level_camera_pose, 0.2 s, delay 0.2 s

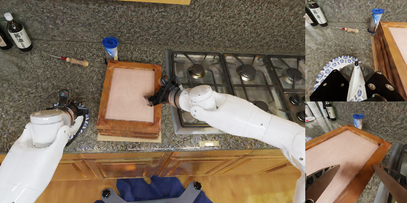R 81 750 498, -48 67 57, 76 0 65, 85. L -238 765 420, -5 72 69, 100 1 6, 10. Camera 878, 9 86 51, 99 -11 0
R520688375452567557576500565085 L441691355495572569600501506010

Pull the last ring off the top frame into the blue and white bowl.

R520688374451567556576500565085 L430711343495574567600500508000
